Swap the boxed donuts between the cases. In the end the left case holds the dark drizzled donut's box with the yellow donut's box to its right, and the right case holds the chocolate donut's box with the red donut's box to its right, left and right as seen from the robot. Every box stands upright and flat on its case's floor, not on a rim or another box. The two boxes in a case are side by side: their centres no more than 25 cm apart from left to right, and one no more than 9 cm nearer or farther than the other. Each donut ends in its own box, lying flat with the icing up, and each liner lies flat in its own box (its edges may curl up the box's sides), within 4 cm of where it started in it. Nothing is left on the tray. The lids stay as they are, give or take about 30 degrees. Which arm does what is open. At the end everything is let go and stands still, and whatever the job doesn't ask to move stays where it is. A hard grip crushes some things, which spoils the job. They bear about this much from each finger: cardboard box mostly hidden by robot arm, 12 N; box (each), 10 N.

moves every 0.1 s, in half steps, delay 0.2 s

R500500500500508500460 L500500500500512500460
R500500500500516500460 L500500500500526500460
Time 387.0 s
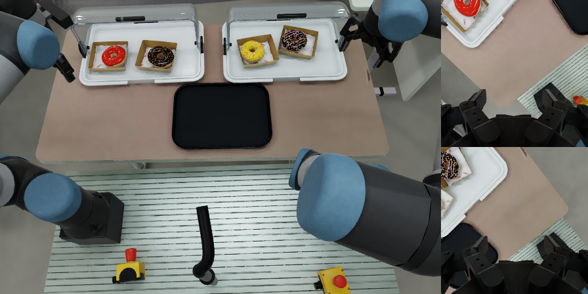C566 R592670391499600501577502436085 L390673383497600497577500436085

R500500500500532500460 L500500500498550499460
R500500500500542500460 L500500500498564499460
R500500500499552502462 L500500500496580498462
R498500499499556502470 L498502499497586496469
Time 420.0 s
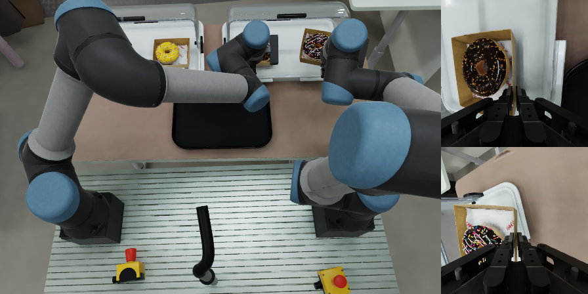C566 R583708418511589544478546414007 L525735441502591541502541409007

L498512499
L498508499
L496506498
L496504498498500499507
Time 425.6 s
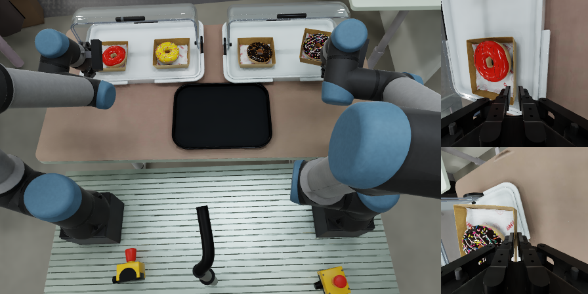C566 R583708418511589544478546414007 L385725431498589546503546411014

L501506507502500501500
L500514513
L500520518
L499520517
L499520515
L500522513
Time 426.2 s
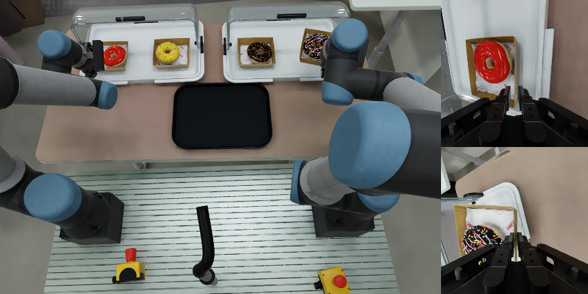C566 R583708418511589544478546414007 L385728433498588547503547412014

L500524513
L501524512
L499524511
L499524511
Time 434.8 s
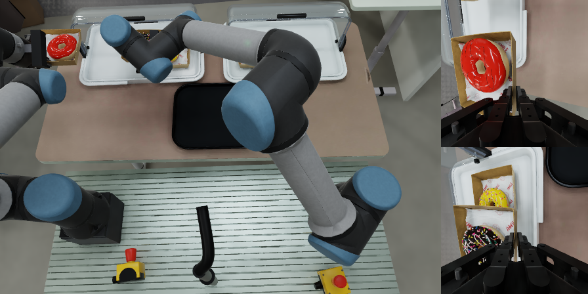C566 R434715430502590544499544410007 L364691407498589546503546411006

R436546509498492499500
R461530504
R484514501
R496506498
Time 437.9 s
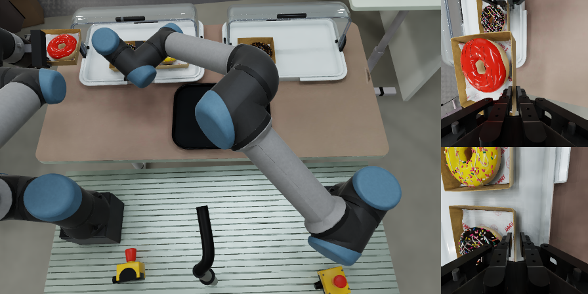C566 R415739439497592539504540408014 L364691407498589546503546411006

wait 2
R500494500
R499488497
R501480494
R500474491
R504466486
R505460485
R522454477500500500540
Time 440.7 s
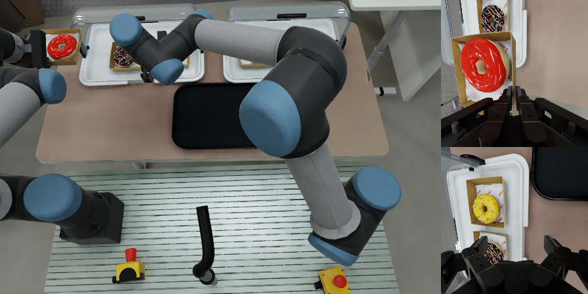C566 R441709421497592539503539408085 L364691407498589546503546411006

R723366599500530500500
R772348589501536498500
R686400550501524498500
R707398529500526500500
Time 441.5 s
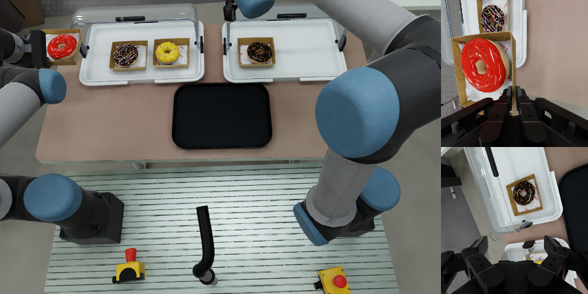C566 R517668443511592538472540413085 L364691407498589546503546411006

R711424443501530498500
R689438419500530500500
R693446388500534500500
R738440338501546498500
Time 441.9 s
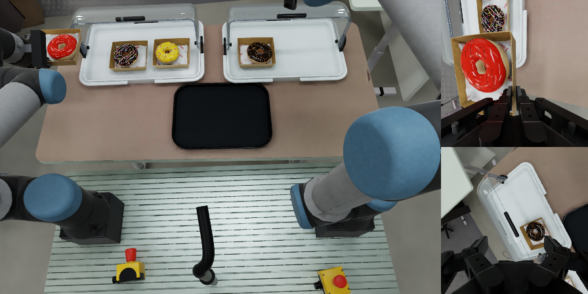C566 R555654434519591536457541420085 L364691407498589546503546411006

R689462330501542498500
R644482336500538500500
R605496353500534500500
R573506378500528500500
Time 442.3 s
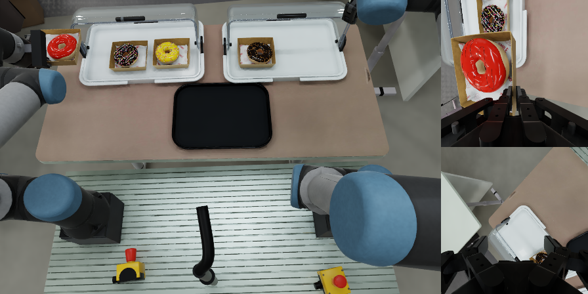C566 R592645407528591530438541434085 L364691407498589546503546411006

R547508410499520497500
R525508443500512500500
R508506477
R503504495
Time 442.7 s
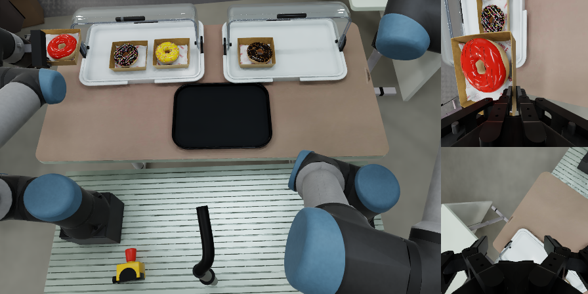C566 R605645387533591526428542445085 L364691407498589546503546411006

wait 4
L507500503
L528504511498500499500
L557510520495500497500
L588514528493500497500
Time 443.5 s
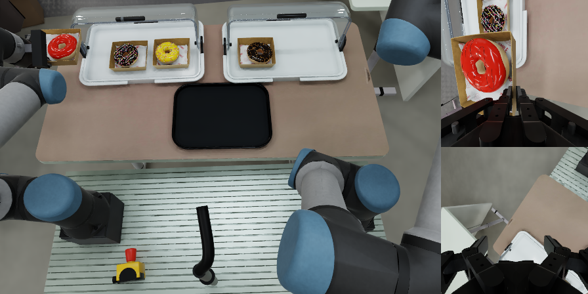C566 R606645384534591525427542446085 L365691407498589546503546411006

L617518533493500497500
L643520534492500498500
L666524528492498498500
L685524517493498501500
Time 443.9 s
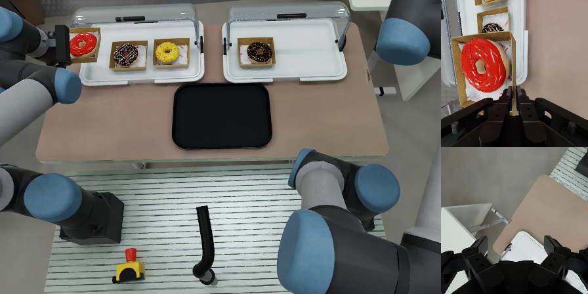C566 R606646384533591525427542446085 L382694412500591542504542409006

L699524501495498502500
L706524485
L708524468498500504500
L706522449503502504500
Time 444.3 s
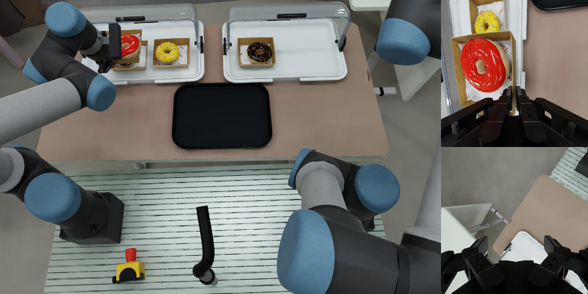C566 R606646384533591525427542446085 L411698414499592538505538408006

L694518435505502503500
L680516424508502502500
L660514419508502502500
L638512419509502500500
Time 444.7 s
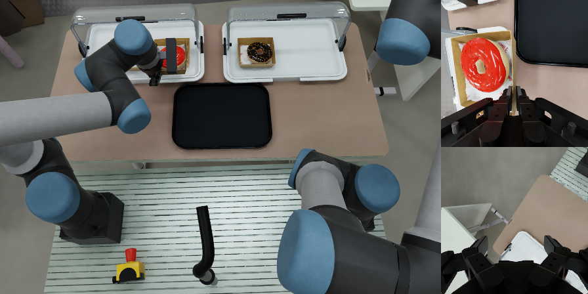C566 R606646384533591525427542446085 L453703404498592540503540408006

L609510428507502499500
L580508443505502498500
L550504464
L523502484
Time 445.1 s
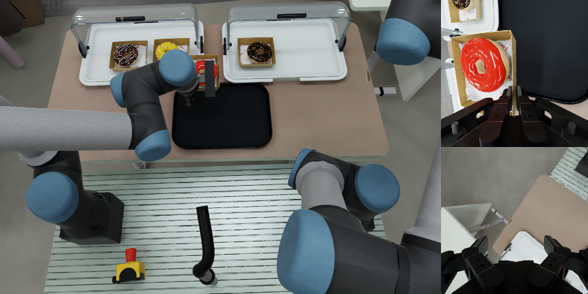C566 R606646384533591525427542446085 L475705392498590544503544410006

L508500497
hold
hold
hold
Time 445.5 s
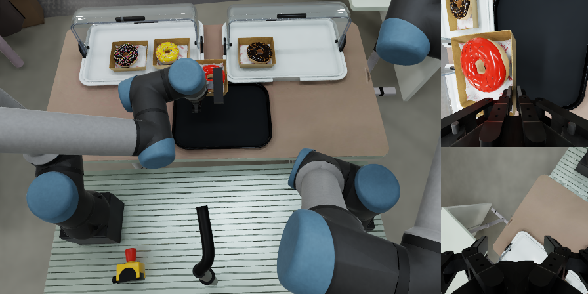C566 R606646384533591525427542446085 L481705387499589545502545411006

L508498502
L527494508
L554488521
L586484534
L608484547
L628488556
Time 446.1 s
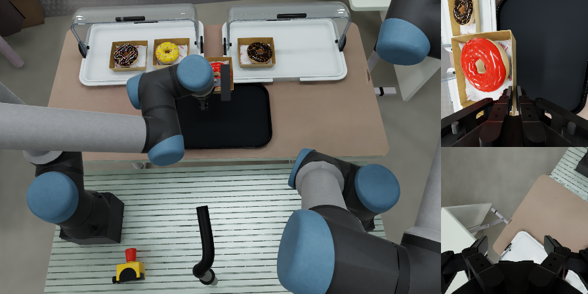C566 R606646384533591525427542446085 L487704389499589545502545411006

L641494567
L653504574
L656518582
L654532586
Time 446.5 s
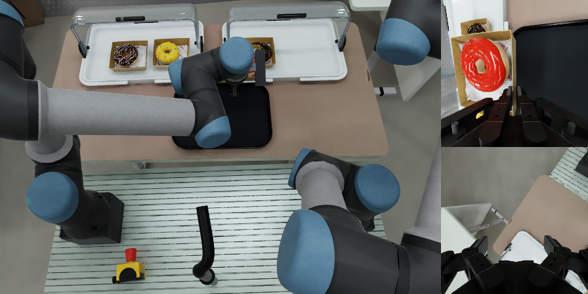C566 R606646384533591525427542446085 L511701400499589545502545411006

L646544589
L637554589
L624564588
L609570583
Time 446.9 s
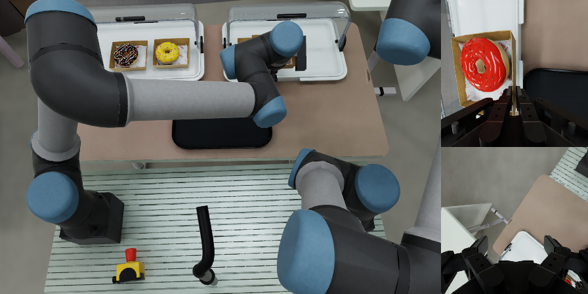C566 R606646384533591525427542446085 L540707416499589545502545411006

L591572574
L574568564
L555560552
L539548539
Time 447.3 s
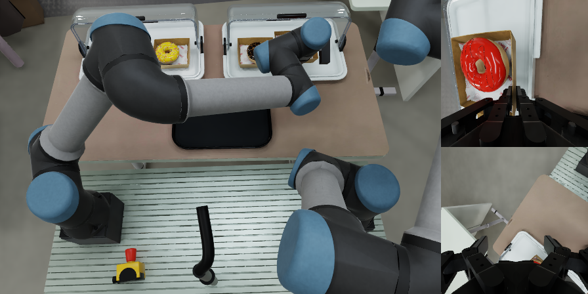C566 R606646384533591525427542446085 L560719431499589545502545411006

L522532524
L508516511
L500506504
L497504501
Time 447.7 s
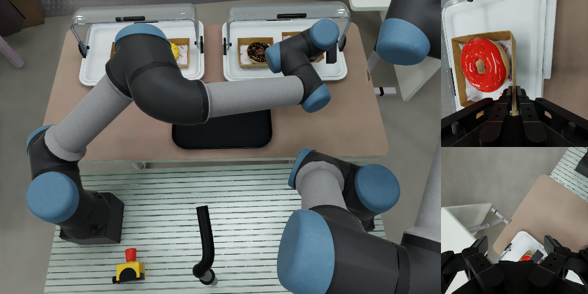C566 R606646384533591525427542446085 L567726437499589545502545411006

L497504501
hold
hold
hold
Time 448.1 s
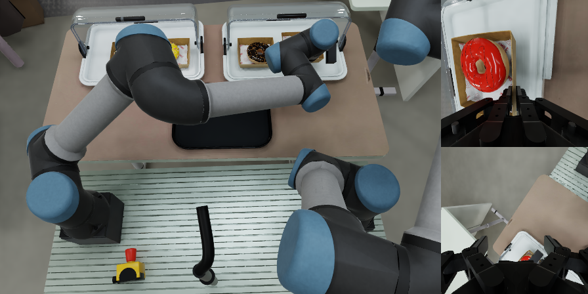C566 R606646384533591525427542446085 L567727437499589545502545411006

hold
L500504509
L499510517
L500516520498502499500
L499518517
L500520513496500498500
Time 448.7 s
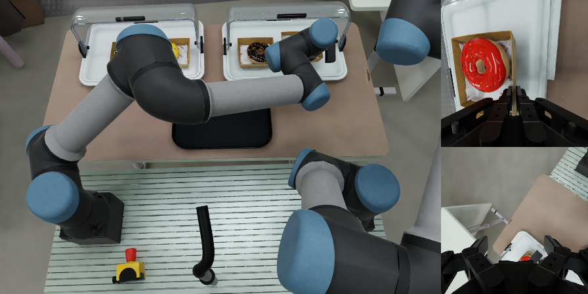C566 R606646384533591525427542446085 L566728439499589545502545411006

L499522511
L500524509496500498500
L499526506
L500524504496502498500
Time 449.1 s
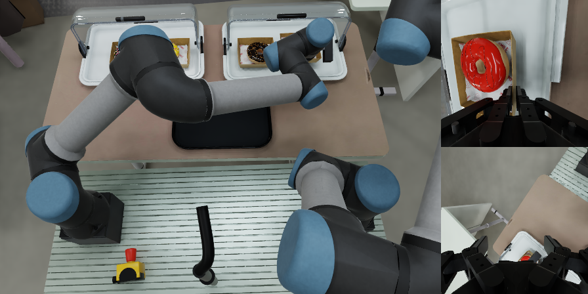C566 R606646384533591525427542446085 L566732442500590543502543410006

L501520503
L499518502
L500516500
L500512500
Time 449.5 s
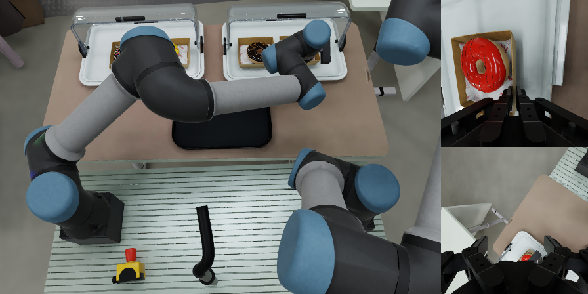C566 R606646384533591525427542446085 L566736442501591541502541409006

L500510500
L500508500
L500504500
L500504500500500500507
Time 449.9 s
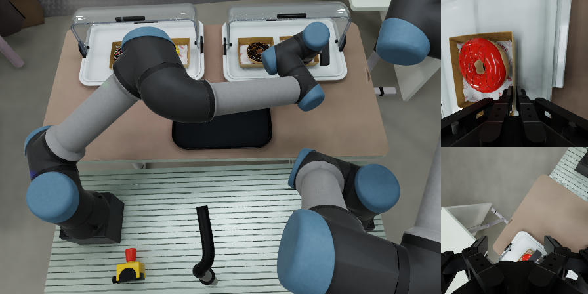C566 R606646384533591525427542446085 L566738443501591541502541409006

L500502500500500500507
L500502500500500500507
hold
hold
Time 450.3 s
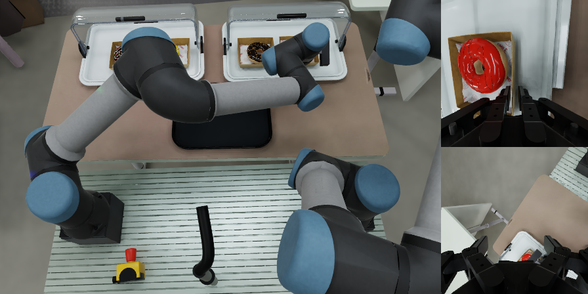C566 R606646384533591525427542446085 L566738443501591541502541409013

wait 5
L499494497
L500490496
L499478493
L502470490
L499456484
L496450480
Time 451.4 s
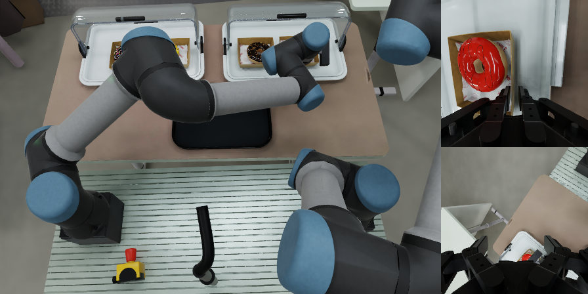C566 R606646384533591525427542446085 L566737442500591541501541409014

L481444469501500498540
L472442460501500498540
L459436445501500498540
L456432439501500498540
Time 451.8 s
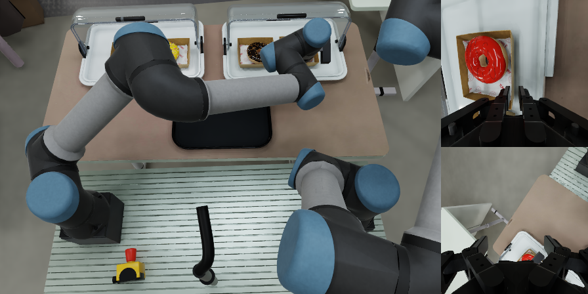C566 R606646384533591525427542446085 L563730438500591541501541409021

L447426429501500498540
L445422425501500498531
L442420422501500498518
L441422423503500499506
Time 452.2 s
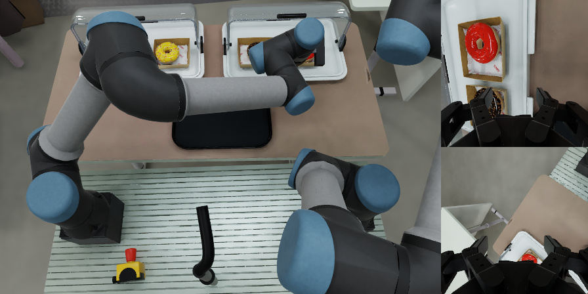C566 R606646384533591525427542446085 L556721428500591541501541409066

L439424423
L439426423
L439426423
L437426422
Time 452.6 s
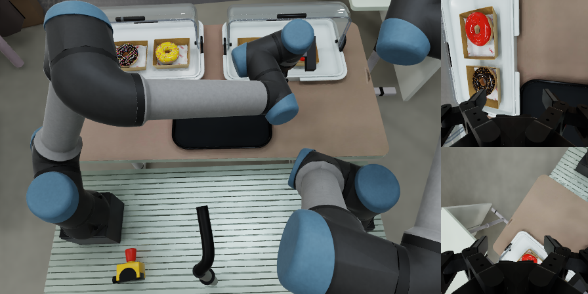C566 R606646384533591525427542446085 L543707412500591541501541409084

L447434430
L455444441
L469460459
L475468468
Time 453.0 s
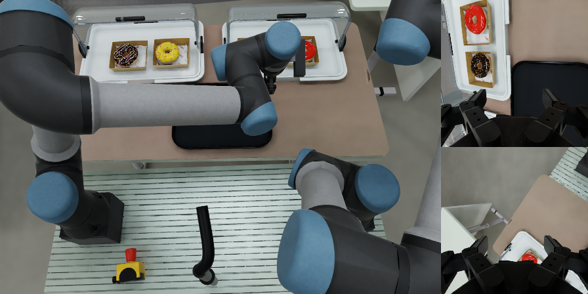C566 R606646384533591525427542446085 L533697400500591541501541409084

L487482485
L494488493
L500494500
L501494498
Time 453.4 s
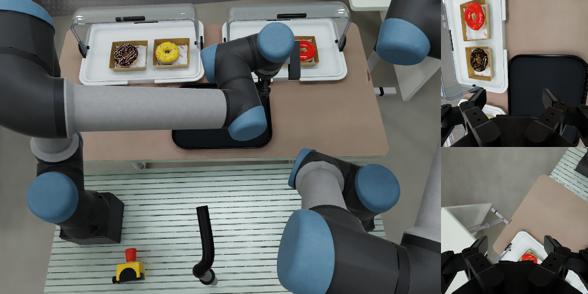C566 R606646384533591525427542446085 L528692394500591541501541409084

L501492498
L500494500
hold
hold
hold
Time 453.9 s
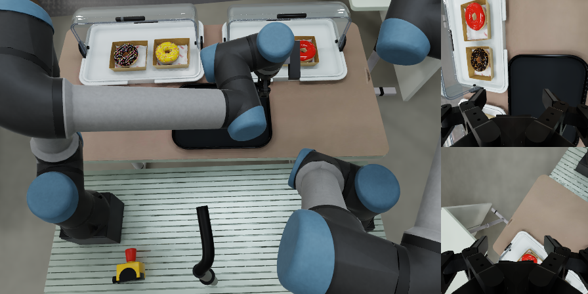C566 R606646384533591525427542446085 L528691394500591542502542409084

hold
hold
hold
hold
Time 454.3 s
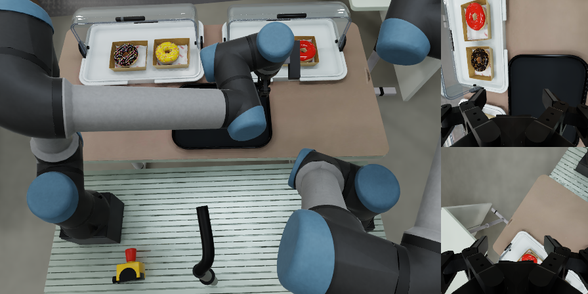C566 R606646384533591525427542446085 L528691394501591542502542409084

hold
hold
hold
hold
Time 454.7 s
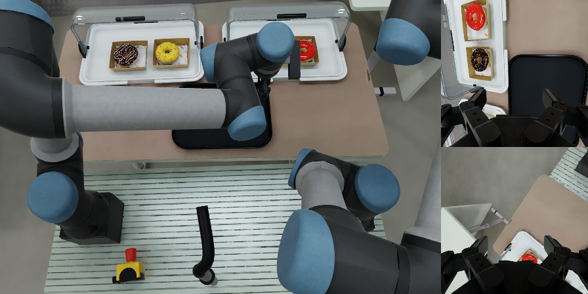C566 R606646384533591525427542446085 L528691394501591542502542409084

hold
hold
hold
hold
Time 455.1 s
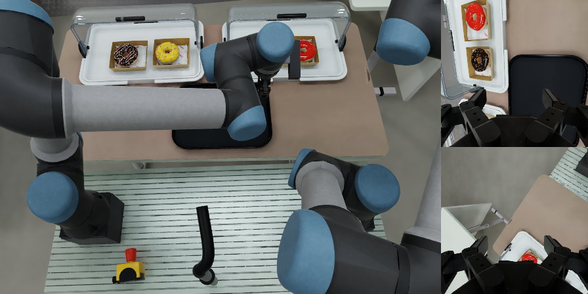C566 R606646384533591525427542446085 L528691394501591542502542409084

done
